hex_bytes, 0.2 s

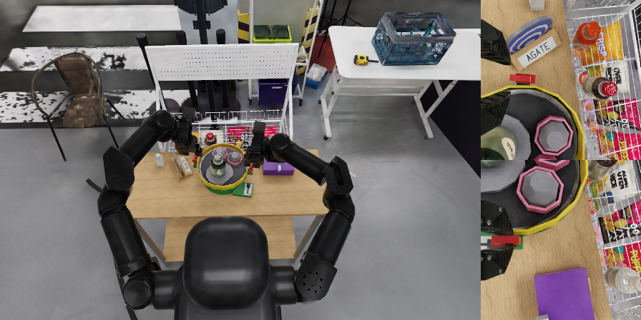R 59 1131 707, -5 97 25, 99 9 -13, 11. L -202 1080 731, 2 97 26, 99 1 -14, 37. Camera 1361, 1 84 55, 100 -1 0

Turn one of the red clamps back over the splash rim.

80A80180D7F77F89F1E868008008008008008009F0
